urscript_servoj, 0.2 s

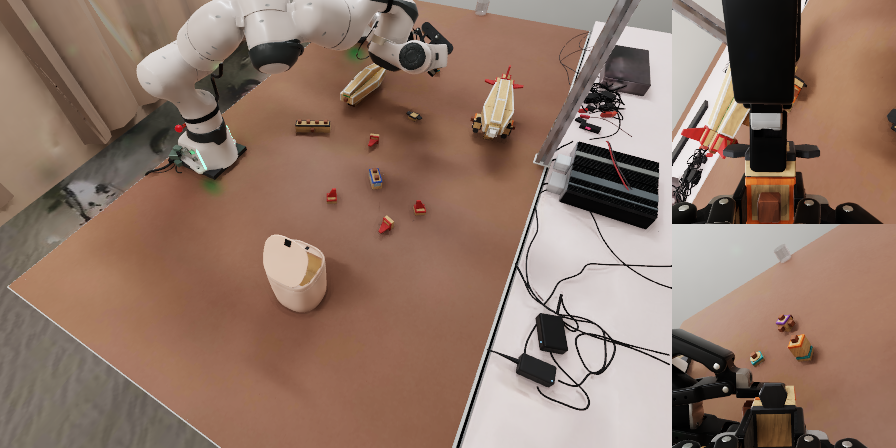R joints -5 55 59 -100 35 157 -72, 483 86 182, -16 87 -47, 88 -9 -46, 31. L joints -62 14 10 -133 114 140 -90, 472 114 168, 87 -12 -47, -46 -50 -73, 32. Camera 861 -1146 848, -33 52 -78, 87 50 -3
servoj([-0.0925, 0.9667, 1.0254, -1.7522, 0.6054, 2.7488, -1.2482]) # right
rq_move(167) # right
servoj([-1.0886, 0.2451, 0.1792, -2.3278, 1.9827, 2.4439, -1.5730]) # left
rq_move(163) # left

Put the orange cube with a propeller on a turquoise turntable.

servoj([-0.1202, 0.9413, 1.0398, -1.7905, 0.6265, 2.7779, -1.2383]) # right
rq_move(254) # right
servoj([-1.0867, 0.2427, 0.1812, -2.3406, 1.9890, 2.4438, -1.5661]) # left
rq_move(255) # left
